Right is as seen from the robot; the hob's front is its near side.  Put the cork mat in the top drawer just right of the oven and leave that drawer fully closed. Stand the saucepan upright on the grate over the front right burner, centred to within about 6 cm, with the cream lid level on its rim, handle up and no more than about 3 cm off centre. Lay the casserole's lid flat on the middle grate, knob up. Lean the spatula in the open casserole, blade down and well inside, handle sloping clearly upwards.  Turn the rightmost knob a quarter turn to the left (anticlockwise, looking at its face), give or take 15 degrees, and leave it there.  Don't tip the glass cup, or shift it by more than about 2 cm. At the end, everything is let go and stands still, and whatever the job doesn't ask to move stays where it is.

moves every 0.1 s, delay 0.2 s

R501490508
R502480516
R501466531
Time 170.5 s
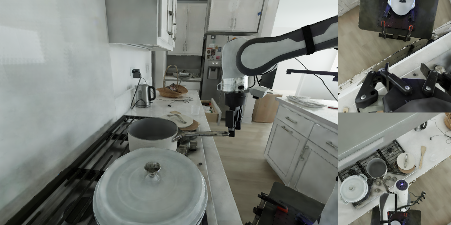C521 R568574382513598483439495421087e647484314

R501456544
R492462550
R484473551
R477485549498498497500
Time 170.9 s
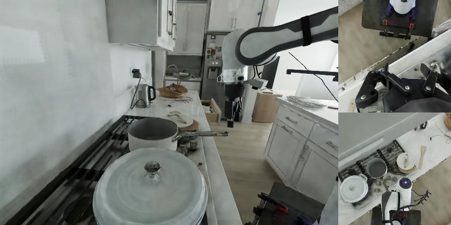C521 R567566389511598484438495422087e645484317

R481494536498498497500
R479497535498498497500
R478496536499498497500
R475494540
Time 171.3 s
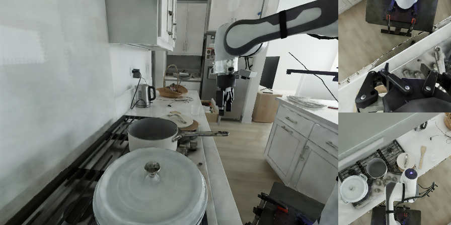C521 R561561400511598484438494422087e637483325

R481494533
R480495535
R478496537500500499500
R474495541
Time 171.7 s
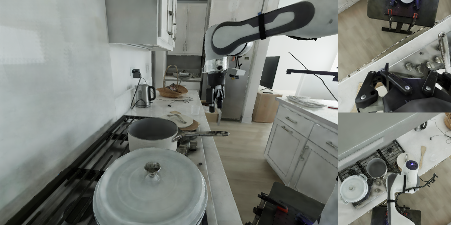C521 R554560409512598484438495421087e628483333

R480496533
R479497535500501500500
R478498537501502501500
R475498541502503502500
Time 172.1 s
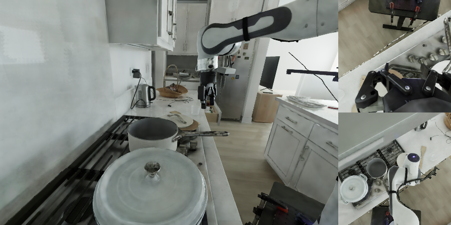C521 R547560419511598486437496422087e621486341

R480498533502502502500
R477501535503504503500
R475502538505506504500
R471503543506508506500
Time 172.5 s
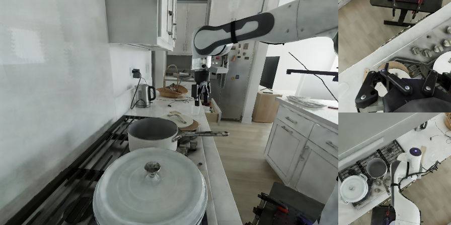C521 R542560428510599488436497423087e615488346

R477503535505507505500
R477504536506507506500
R477503535506508506500
R477503534507508506500
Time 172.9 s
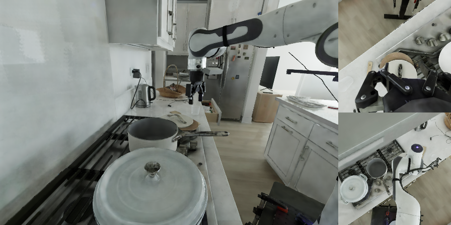C521 R536561439506600493433499426087e610492352

R479503531506508506500
R483502525505506505500
R486502521504505505500
R488501519503505504500
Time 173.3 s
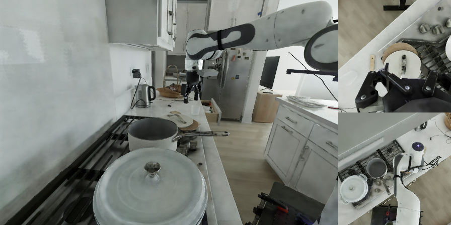C521 R530562447501600499428500430087e607494355

R489500517503505504500
R490500516502504504500
R490500514502504504500
R491501514502504503500
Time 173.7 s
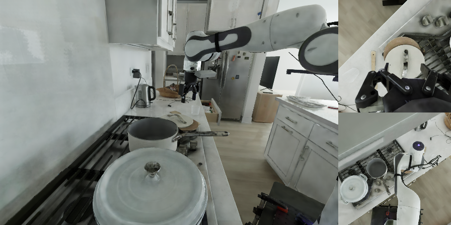C521 R528563451499600502426501433087e606495357

R491501514503504503500
R492501512502503503500
R494500509502503502500
R496500507501502502500
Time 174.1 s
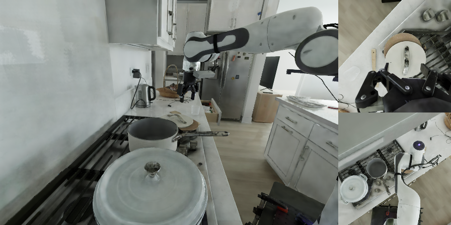C521 R526563454497600504425501434087e605496358

R496499506
R497499506
R497499505
R497500505
R497500505
R497500505
R497500505
R497500504
R498500503
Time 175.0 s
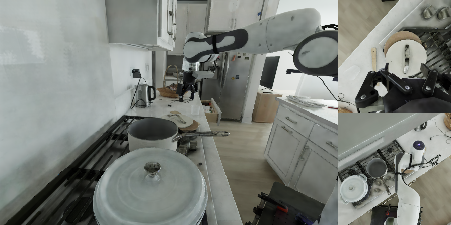C521 R526563455497600505424500435087e604497359

hold
hold
hold
hold
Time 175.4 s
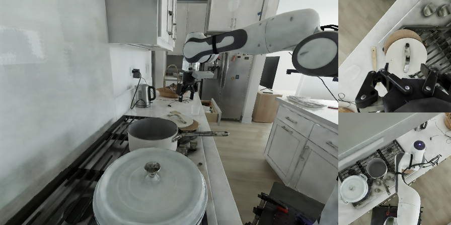C521 R525563456496600505423500436087e604497359

hold
R490508502503499503467
R480516504506498506467
R473527504509498507471
R470536500509497508481
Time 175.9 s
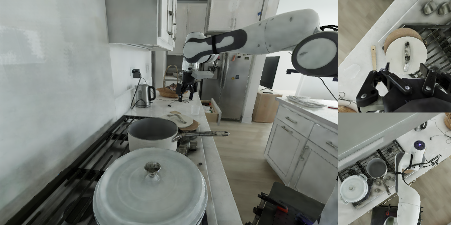C521 R523564458493600507423500436078e604497359

R476532496507497506490
R485534493505497504500
R493535493503498502500
R498536492
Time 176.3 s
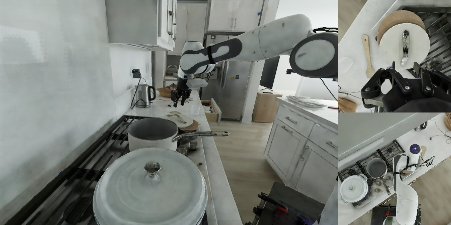C521 R514572461486598516425499434054e602498359

R501538492
R501535491
R501532491
R501521491
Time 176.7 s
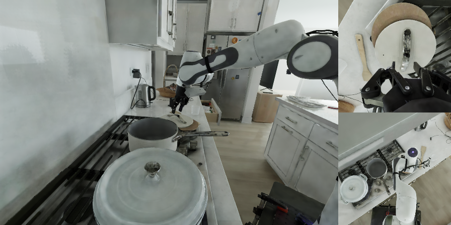C521 R513581461484597518425500434054e601499360

R501512490
R501505490500499500460
R501501490500499501460
R501501490500499500460
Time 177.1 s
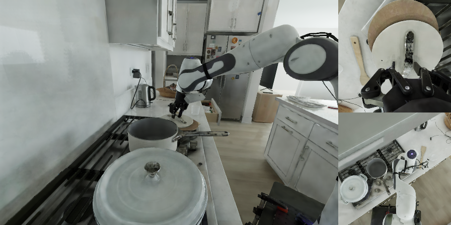C521 R513589461484597518425500434054e600500361

R501501490500499500460
R502501490500499500468
R503501491500499500477
R503501491500499500480
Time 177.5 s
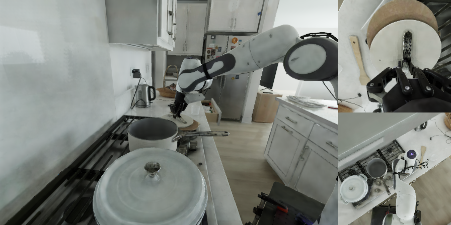C521 R512589461484597518425500434021e600500361

R503501491500499500480
R503501491500499500480
R503501491
R503501491
R503501491
R503501492
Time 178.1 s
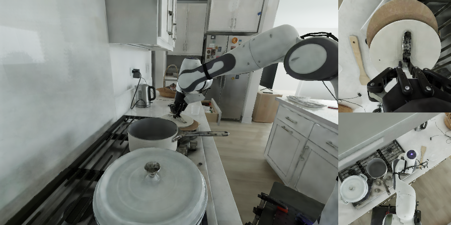C521 R512589461484597518425500434020e600500361

R503488494
R503476497
R504454499
R506433501
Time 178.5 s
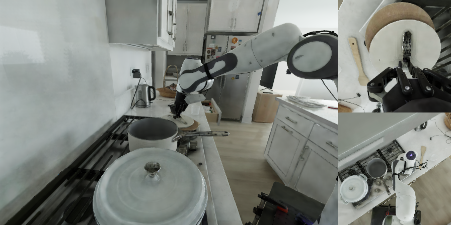C521 R512589459483597518425499433020e601499359

R506415502
R505429504
R505428506
R497439492501496499490
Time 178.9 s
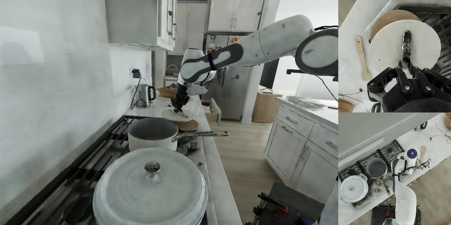C521 R513576457483597517426498433020e604496357

R488443478501491499490
R481457467502488499490
R478470461502486500490
R479480460502486500490
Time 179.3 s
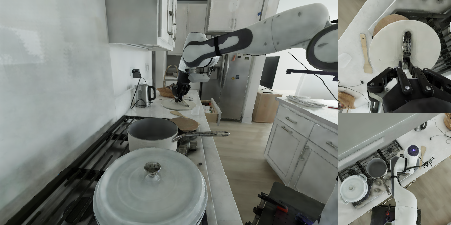C521 R512561453481597517428498431020e607493353

R488488472502489499490
R490489473502489499490
R489488473502489500490
R485487468503487501490
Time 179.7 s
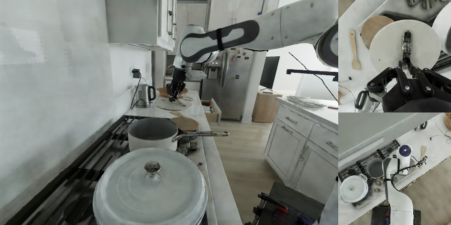C521 R505557441479597514436497424020e608492349

R487486476503490502490
R485486474503489502490
R484486473503489503490
R481486468503487503490
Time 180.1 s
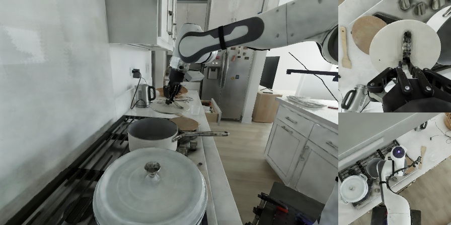C521 R500558429478597512444497417020e609490346

R485486476503490503490
R484485474502489503490
R482485473502489503490
R479485469502487504490
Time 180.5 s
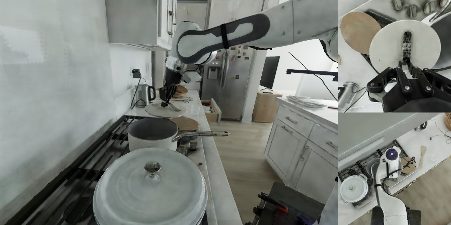C521 R495558419476597511453498412020e610489343

R482485476502490504490
R483486475502490504490
R484486477502490504490
R484486477502490504490
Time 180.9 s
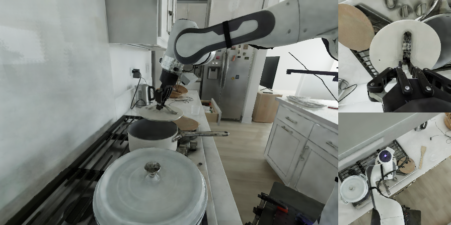C521 R490558408475596509462498408020e610488341

R485486479501491504490
R488485486501493504490
R491486490501495503490
R493487494501497503490
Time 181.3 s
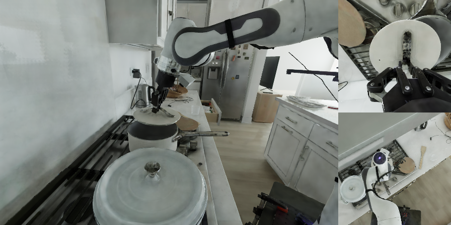C521 R486558400473596507469498405020e610488339

R494488495501498503490
R494488496501498503490
R495488496501499503490
R495488496501499503490
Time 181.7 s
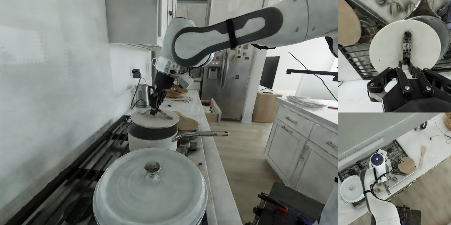C521 R485559396473596506472498404020e610488338

R494488497501499503490
R495487498501500503490
R495485501501500503490
R495484504501501503490
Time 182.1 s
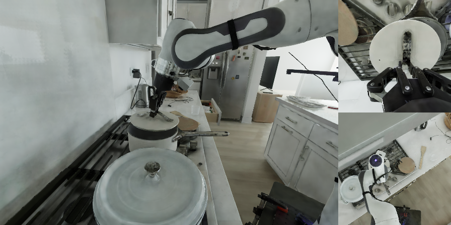C521 R484560393473596506473498404020e611487337

R495484505501501503490
R495484506501501503490
R495484506501501503490
R495484506501501503490
R494484506501501503490
R494484506501501503490
R495485506501501503490
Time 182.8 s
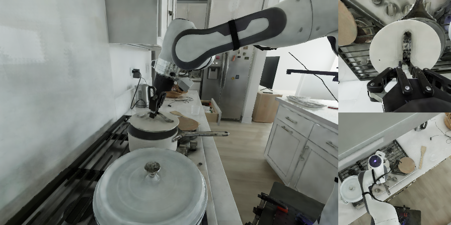C521 R484560392473596506474499404020e611487337

R495487505
R496489505
R496490505
R496490505
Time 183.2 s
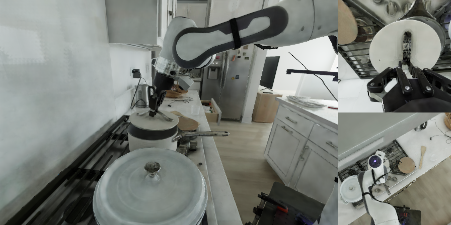C521 R484559392471596507474499404020e612487337

R496490505
R496490505
R496490505
R496490505
R497491505
R497493504
R497495504
R497497503
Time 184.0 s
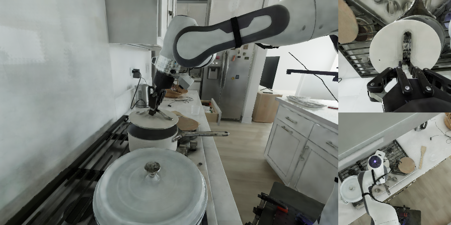C521 R484558393470595507473499404020e612487336

R497498503
R497498503
R497498503
R497498503
R497498503
R497499502
R497500501
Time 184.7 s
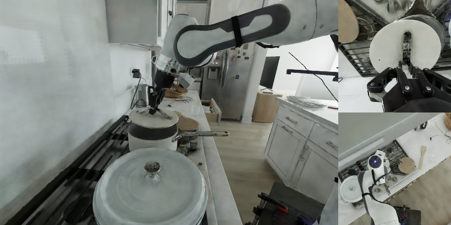C521 R484557393470595508473499404020e612487336

R498501500
R498502500
R498502500
R498503500
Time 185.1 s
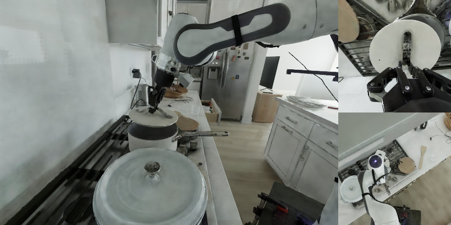C521 R483556394469595508472499404020e612487336

R498503500
R498503500
R498503500
R498502500
R499502500
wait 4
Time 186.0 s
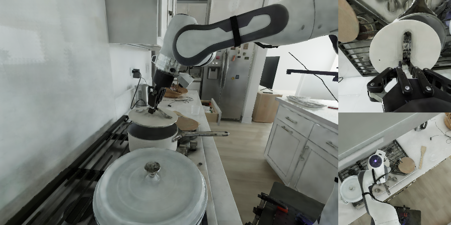C521 R483556394469595508472499404020e612487337

R500502490
R501505481
R501507474
R504510470
R506513476
R508514483
R509514491
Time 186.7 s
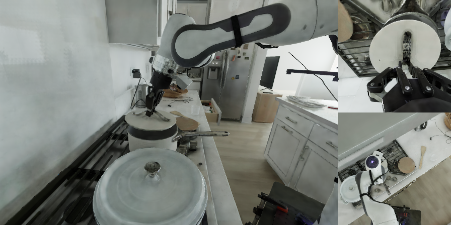C521 R481558387470595506474498404020e611487336

R509514495
R509514497
R508514497
R509513497502501500490
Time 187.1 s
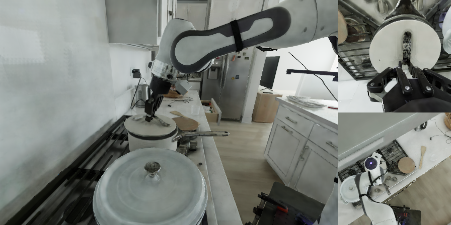C521 R481562385471596505474497404020e611487335

R510512497
R512513497501501498490
R514515497501501497490
R516517497501501496490
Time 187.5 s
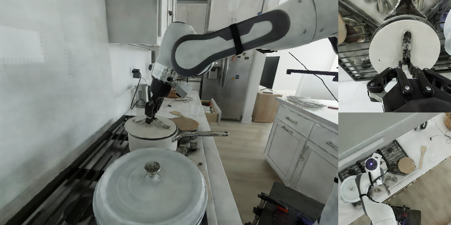C521 R481564385471595505473497404020e611487335

R517519497501501495490
R519521496501501494490
R521523496501501493490
R521523496501501493490
R521523496501501493490
R520523496501500493490
R520523496501500493490
R517518496501500493490
R514513497501500493490
R514513497501500493524
R512513497501500494524
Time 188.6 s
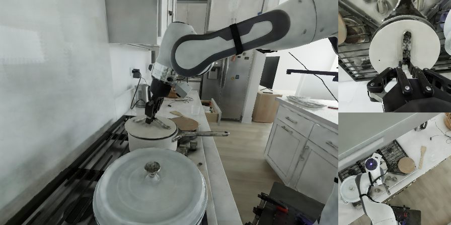C521 R481564385471595506473497404020e611487335

R511513497501500495524
R509511498501500496515
R508511498501500496506
R508511498501500496500
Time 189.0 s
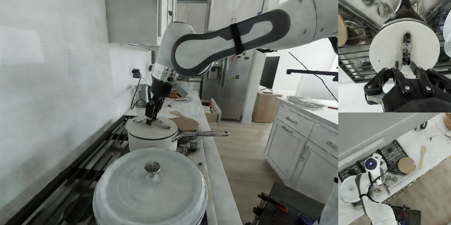C521 R483564385473596505473498404037e611487335

R508511498501500496500
R508511498501500496500
R508511498501500496500
R506509498501501497500
R505507499
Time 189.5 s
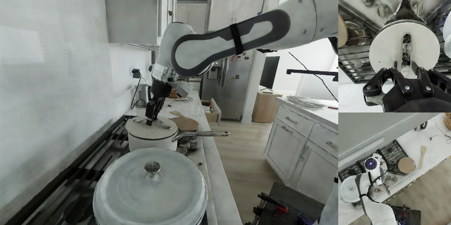C521 R483565384474597505473498404044e611487335

R504504500
R503495501
R502488501
R501480501
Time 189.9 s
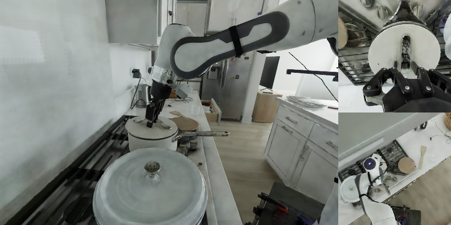C521 R484566384476597506473499404044e610487336

R499474501
R500479501
R501486501
R502493501
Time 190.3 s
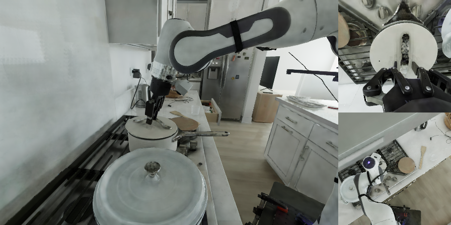C521 R483562384476597506473499404044e610487336

R503496501
R503497501
R503497500
R502497500
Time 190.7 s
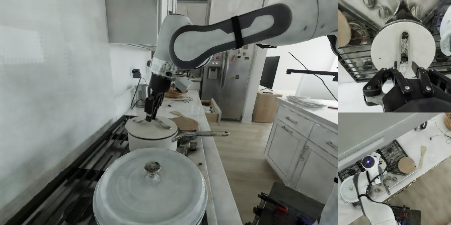C521 R483560384476597506473499404044e610487336

R502498500
R502498500
R502499500
R502499500
R502499500
R502499500
R502499500
R502499500
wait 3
